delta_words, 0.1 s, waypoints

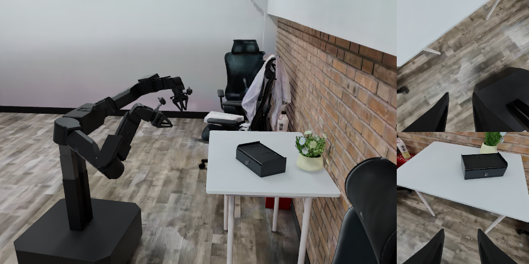R -145 563 1661, 84 49 23, 26 0 -97, 42. L -91 591 2027, 29 93 -24, -64 0 -77, 30. Base. Camera 790, 0 34 94, 100 0 0

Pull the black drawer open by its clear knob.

R left 1 away 1 tipright 1 close 1 L down 1 tipaway 0 open 1 B510500496
